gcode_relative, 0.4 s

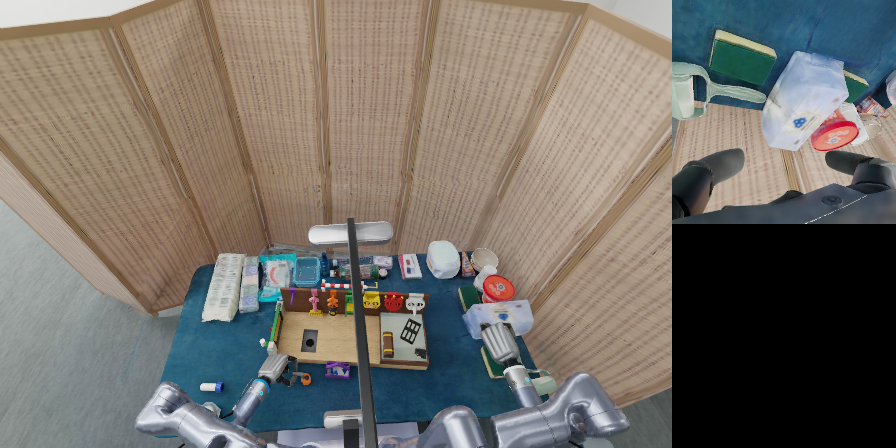R 310 -492 252, 41 -40 -82, 87 45 21, 63, tips -15 88 131, -23 144 135, -28 81 85, -45 82 78, -63 85 72. L 294 170 72, -8 -70 -71, 99 -12 0, 10, tips -6 95 113, 14 112 143, 16 84 79, 34 90 74, 51 88 66. Camera -105 22 1252, 69 -2 -73, -5 -100 -2

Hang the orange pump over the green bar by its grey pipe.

T1 G91 G1 X0.0 Y0.0 Z0.0 A0.0 B0.0 C0.0 S68.1
T2 G91 G1 X-0.4 Y-0.4 Z6.1 A-0.1 B0.1 C0.2 S0.0
